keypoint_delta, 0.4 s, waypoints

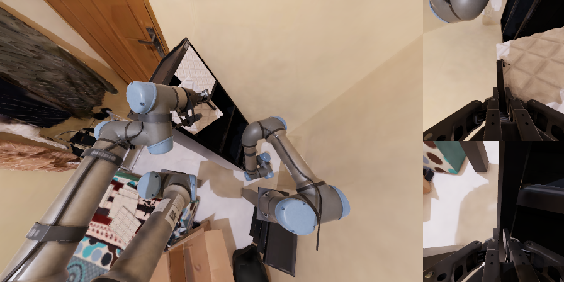R 185 1221 142, -51 85 -15, 3 19 98, 11. L -69 449 357, 43 74 52, -86 52 -3, 13. Camera 1598, -9 94 33, 100 10 0

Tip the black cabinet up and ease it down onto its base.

R506505499501500503500498494 L528493502506494501483508500
